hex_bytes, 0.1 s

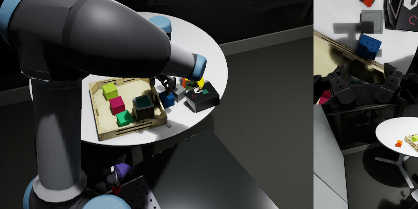R 5 747 726, 0 100 0, 72 0 -69, 72. Camera 854, -1 76 65, 100 1 0

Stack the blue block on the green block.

85080382E7FE7FE8FC254
